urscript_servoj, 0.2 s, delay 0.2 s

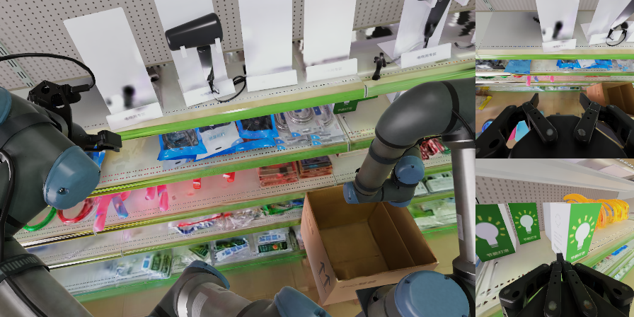R joints -96 -142 -124 68 69 6, 602 -592 73, 85 -45 -28, -47 -88 0, 0. L joints -45 -53 -111 -84 70 39, 378 359 437, 50 1 -87, 1 -100 0, 88. Camera -84 46 914, 62 0 -79, -13 -99 -10
servoj([-1.6712, -2.4761, -2.1645, 1.1950, 1.2059, 0.0960]) # right
rq_move(254) # right
servoj([-0.7811, -0.9301, -1.9313, -1.4634, 1.2138, 0.6887]) # left
rq_move(0) # left

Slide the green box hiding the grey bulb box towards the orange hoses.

servoj([-1.6631, -2.5689, -1.9238, 1.0598, 1.1587, 0.1030]) # right
rq_move(255) # right
